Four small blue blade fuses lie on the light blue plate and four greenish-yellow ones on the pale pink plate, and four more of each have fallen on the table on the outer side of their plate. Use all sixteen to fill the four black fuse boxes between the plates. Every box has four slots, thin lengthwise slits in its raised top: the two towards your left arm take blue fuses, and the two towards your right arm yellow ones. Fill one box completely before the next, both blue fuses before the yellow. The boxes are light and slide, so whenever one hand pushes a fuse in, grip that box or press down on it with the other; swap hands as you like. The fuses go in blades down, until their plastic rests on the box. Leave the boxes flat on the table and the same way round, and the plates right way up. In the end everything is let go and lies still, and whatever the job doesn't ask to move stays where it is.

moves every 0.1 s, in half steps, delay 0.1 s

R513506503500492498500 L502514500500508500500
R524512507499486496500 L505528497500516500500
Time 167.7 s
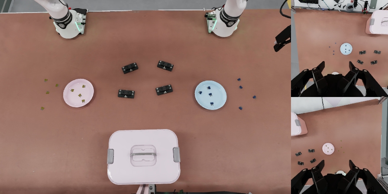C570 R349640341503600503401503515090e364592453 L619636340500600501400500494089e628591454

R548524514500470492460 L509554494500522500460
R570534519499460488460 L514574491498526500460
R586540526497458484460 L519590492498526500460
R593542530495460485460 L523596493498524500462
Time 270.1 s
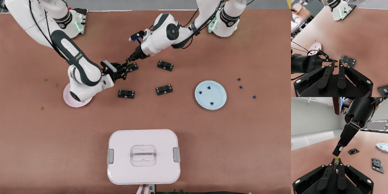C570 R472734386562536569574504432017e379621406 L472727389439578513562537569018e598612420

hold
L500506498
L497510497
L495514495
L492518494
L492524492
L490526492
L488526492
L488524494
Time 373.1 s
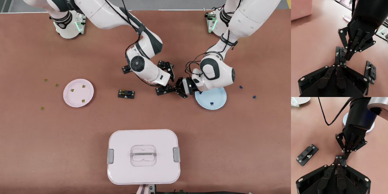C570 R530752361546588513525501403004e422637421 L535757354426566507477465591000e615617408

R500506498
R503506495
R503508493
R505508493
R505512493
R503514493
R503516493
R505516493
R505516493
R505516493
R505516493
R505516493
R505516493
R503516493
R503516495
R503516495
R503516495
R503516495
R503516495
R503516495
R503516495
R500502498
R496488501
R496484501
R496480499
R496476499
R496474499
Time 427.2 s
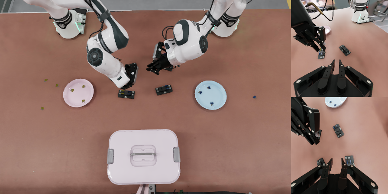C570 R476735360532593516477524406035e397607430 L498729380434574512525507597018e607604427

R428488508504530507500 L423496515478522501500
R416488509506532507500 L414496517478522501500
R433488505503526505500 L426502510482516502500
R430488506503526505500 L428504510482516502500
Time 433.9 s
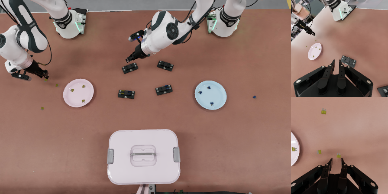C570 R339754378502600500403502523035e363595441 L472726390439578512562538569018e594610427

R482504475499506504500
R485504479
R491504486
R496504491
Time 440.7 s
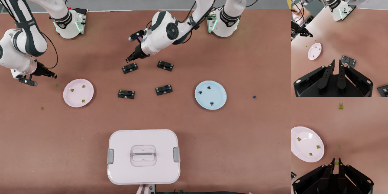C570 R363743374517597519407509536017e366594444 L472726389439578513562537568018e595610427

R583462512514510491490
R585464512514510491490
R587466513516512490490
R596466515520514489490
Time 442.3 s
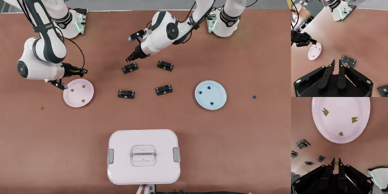C570 R412735378540582542416514553017e375598436 L472726390439578513563537568018e595610427

R574488508520508496490
R576490510520508498490
R580490511522508497490
R591486512525508494490
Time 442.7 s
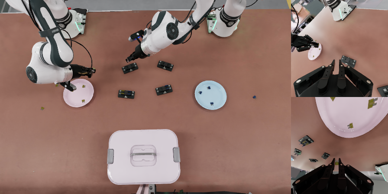C570 R423735379544577546418514556017e378600432 L472726390439578513563537568018e595610427

R574488510522506497490
R576492510522506497490
R580492509524506497490
R591490512525506494490
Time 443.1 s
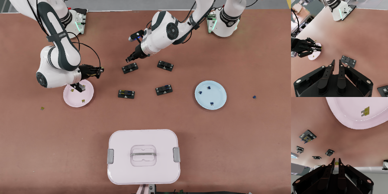C570 R437735380549570552421512560017e382604427 L472726390439578513563537568018e595610427

R572490510522504497490
R574492510522504497490
R580492511524506497490
R591490512526506496490
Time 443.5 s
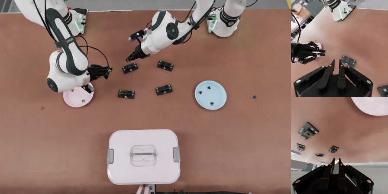C570 R449735381554563556423510563017e386608423 L472726390439578513563537568018e595610427

R568490511520504498490
R564492512522504497490
R558490514524504497490
R556488514526504496490
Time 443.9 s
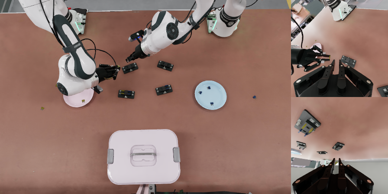C570 R459735383557557560424508565017e389612419 L472726390439578513563537568018e595610427

R547490510522502499490
R539492510522502499490
R533490509520502500490
R529488510520502498490
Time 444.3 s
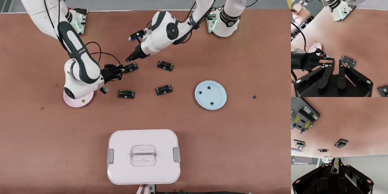C570 R466736384560549564426504567017e391616415 L472726390439578513563537568018e595610427

R525486509518502498490
R523486509518502500490
R516484507516502500490
R514484507516502500490
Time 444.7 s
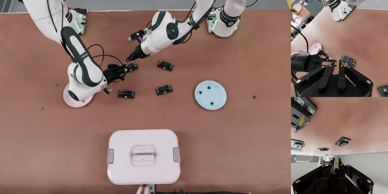C570 R470736385561544566426502568017e392619413 L472726390439578513563537568018e595610427

R512484510516502500490
R510484510516502500490
R506484507513500501490
R501484504511500502490
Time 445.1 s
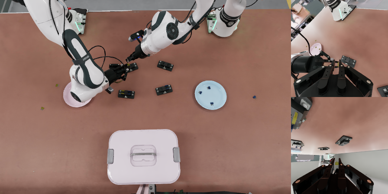C570 R472737386562540567427500568017e393621411 L472726390439578513563537568018e595610427

R498482502509500502490
R498480502509500502490
R498480502509500502490
R499480504509500502490
R499480504509500502490
R499480504507500503490
R498482502507500503490
R498482502507500503490
R498482502507500503490
R498482502507500503490
R499482504507500503490
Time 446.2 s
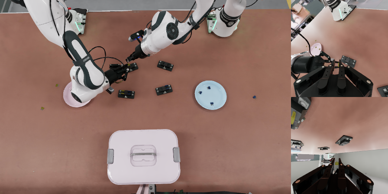C570 R472736386563539567427499568017e393622411 L472726390439578513563537568018e595610427

R497484503507500503490
R497488503
R497490503
R497492503
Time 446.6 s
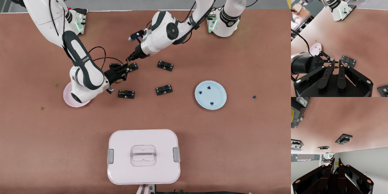C570 R472735386563538568427498569017e393622411 L472726390439578513563537568018e595610427

R497492505
R497494503
R497496503
R497496503
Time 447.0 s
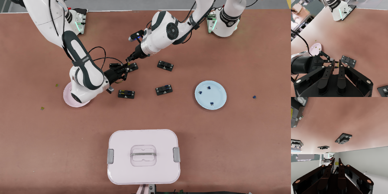C570 R472735386563537568427497569017e393622411 L472726390439578513563537568018e595610427

R497496503
R497496503
R497496503
R496496501
R496498501
R496498501
R497498503
R497498503
R497498503 L500508498
R497498503 L499514496
R497498503 L499518494
R497498503 L498520492
R497498503 L494524491
R496498501 L490528490
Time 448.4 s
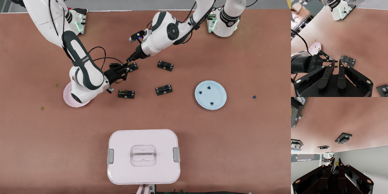C570 R472735386563537568427497569017e393621411 L473727389440579513562537569018e595610426

R496498501 L488528490
R496498501 L486524491
R497500503 L485520489
R497500503 L483514489
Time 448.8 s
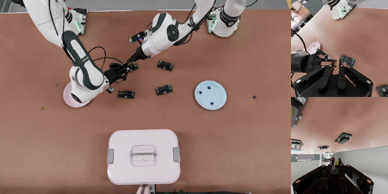C570 R472734386563537568427497569017e393621411 L474729389440579513562536569018e594611426

R495500503 L483512489
R495500503 L483510489
R495500503 L483510489
R495500503 L483510489
R495500503 L483510489
R495500503 L483510489
R497500503 L484510491
L484508493
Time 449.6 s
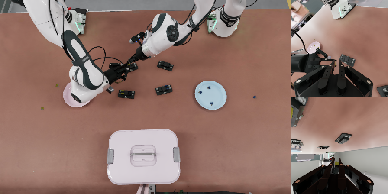C570 R472734386562538568427497568017e393621411 L473730389440579513562536569018e594611425

L488506494
L493502497
L496500499
hold
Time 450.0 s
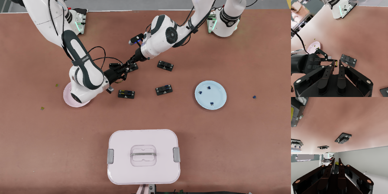C570 R472734386562538569427497568017e393621411 L472731388439579513562537569018e593613424

hold
hold
L498498498500502500482
L498500498500500500482
L498500500500500500483
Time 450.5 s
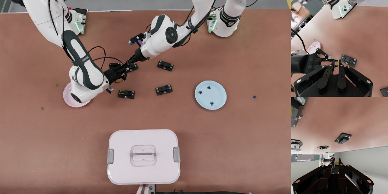C570 R472734387562538569427496568017e393621411 L472731388439578513562537569003e593613424

hold
hold
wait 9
R502500500500500500514
R502500498500500500513
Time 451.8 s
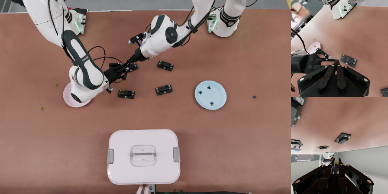C570 R472734387562538569427496568017e393621411 L471731388439578513563537569003e593613424

R502500498500500500513
R502500498500500500505
hold
hold
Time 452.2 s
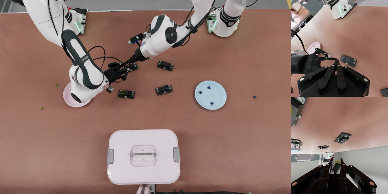C570 R472734387562538569427496568030e392621411 L471731388439579513563537568003e593613424

R500504500
R500504500
hold
R500504500
hold
R492508494 L502494502
R486512485 L504492501
R483512481493498495500 L515492501503494497497
R483510477488494490500 L524492499505488495497
R485510471475488481500 L543494490510476492497
R490508463465484473500 L560494486516466488497
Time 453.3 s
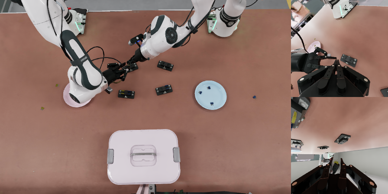C570 R470734385562539568426501567030e392621411 L472732387440579512560536571003e593613424

R500508453460482468500 L583496479518460488497
R509506447458480466500 L599496474517458486497
R511506457468484474500 L584494483514468489497
R519510457468484476471 L588496480514468491497
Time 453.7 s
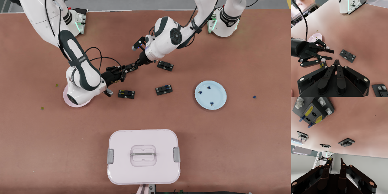C570 R469734381563542566423520560030e391621410 L480733382442581508550528582003e594611425

R525516455468482474471 L591498476515466493497
R524518460470484476472 L583498479515470493497
R527522457470482474488 L588502472515466493497
R531526454468482474500 L591504469515464493497
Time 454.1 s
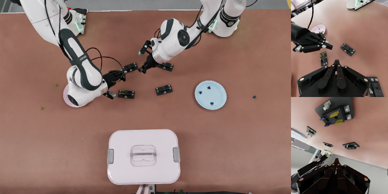C570 R472734377562545564422538549001e392621410 L491735375444583504537521590003e598608426

R527526457472484476500 L579502478513468493497
R531526456470482476500 L583506475513466493497
R533528456470480474500 L586508471515464493497
R532526458472482477500 L577506477513468495497
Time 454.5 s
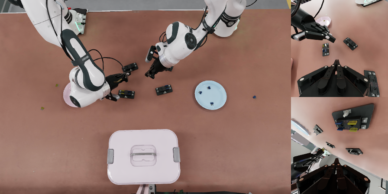C570 R475735373562547562423551539001e392623409 L499737370446584500526516595003e599608426

R535528457470480476500 L580512472513466495497
R537528455467480473500 L581518469513462495497
R532528460472482476500 L569514476512468497497
R536528459468480474500 L563522478514464497497
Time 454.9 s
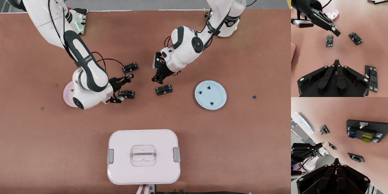C570 R480736369563550560427565522001e394625408 L510741362449586496509510599003e601608425

R539530456465478473500 L557530479514460497497
R547532453460474470500 L546540484516454497497
R551532454459472470500 L534548488516452497497
R555534453456472469500 L520544498514458497497
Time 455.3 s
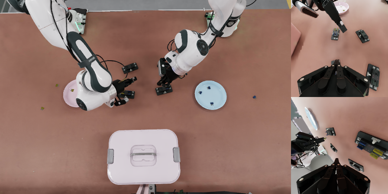C570 R485738364563552558435576503001e395628406 L517745357452587492491504599003e601609424

R555536453456470469500 L511536504512466497497
R555538455456470469500 L504520507508476498497
R556538457457470471500 L501508504504484501497
R558540456457470471500 L500500502502490502497
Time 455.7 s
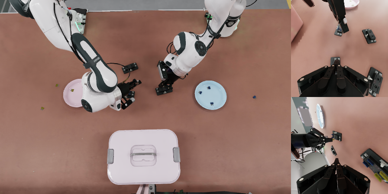C570 R491740360563555555447582478001e397632405 L518749358454588489479501598003e599610422

R558540458457468471500 L502500502502492502497
R561540460455468473500 L502500502502494502497
R561540460455468473500 L502500502502494502497
R561542462455468473500 L502500502502494502497
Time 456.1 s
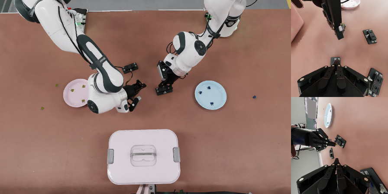C570 R498742356562559552463581454001e399636403 L518749358454588489479501598003e599611422

R559542462457468473500 L502500502502494502497
R560544464457466473500 L503500503502494502497
R560544464457466473500 L501500504502494502497
R559546468457468475500
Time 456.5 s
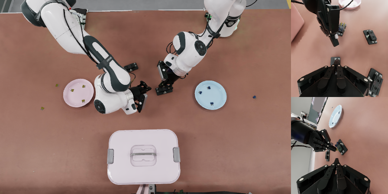C570 R505745352562562549481572433001e402641403 L518749358454588489477501597003e599611422

R555544471460470476500
R546540477467476481500
R539538481469476482500
R533536482472478484500
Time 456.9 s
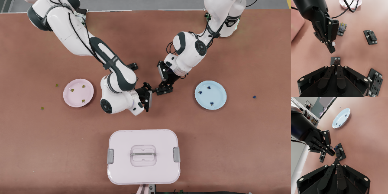C570 R511748350561564546497561421001e405645402 L518749358454588489476500597003e599611422

R529534485474478483500
R526532486479482488500
R524532488475480487500
R524534488470476484500
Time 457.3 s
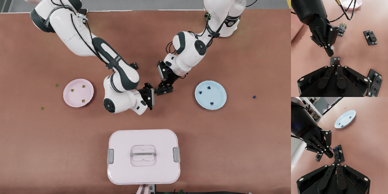C570 R513750350561565545508552415001e406647402 L518749358454588489476500597003e599611422

R523532491472478484500
R519530494477480487500
R515530495479484488500
R511528495486488491500
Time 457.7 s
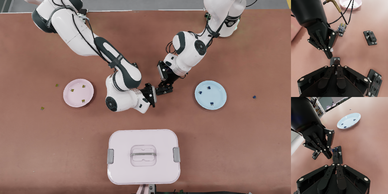C570 R515751349561567543519540410001e407648402 L518749358454588489476500597003e599611422

R509526496490492494500
R505526497495494497500
R505524497496496499500
R505524495
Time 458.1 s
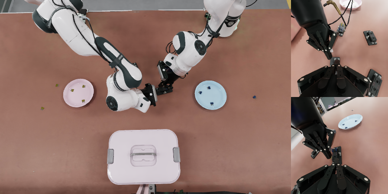C570 R516751349561567542521538410001e407648402 L518749358454588489476500597003e599611422

R507524496
R507522496
R507522496
R507522494
R507522494
R507522494
R507522494
R507522494
R507520494
R507516494
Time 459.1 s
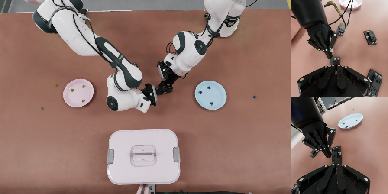C570 R516753349561567542522537410001e407649402 L518749358454588489476500597003e599611422

R507510494
R505504495
R503500495
R503498497
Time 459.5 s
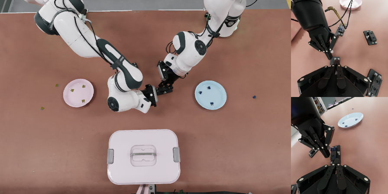C570 R516754349561567542522536410001e408650402 L518749358454588489476500597003e599611422

R503498497
hold
hold
hold
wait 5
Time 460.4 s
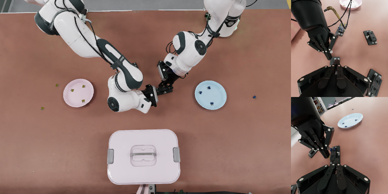C570 R517754349561567542523536409001e408651402 L518749358454588489476500597003e599611422

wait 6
R499506504 L502502498
R499512506 L502504498
R499516506 L500506498
R501518504 L500508498
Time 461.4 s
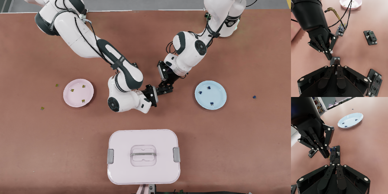C570 R517755349561567542523536410001e408651402 L518749358454588489476500597003e599611422

R500518502 L498510498
R502516498 L500510498
R502514498 L500512498
R503512495 L500514498
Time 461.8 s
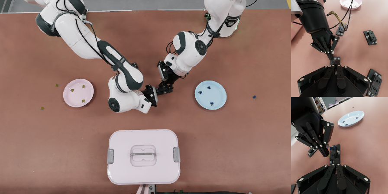C570 R516757350561567543523537410000e408652402 L518749358454588489475500597003e599611422

R503510495 L497514497
R501510496 L497514497
R502508498 L497516495
R502508498 L497516495
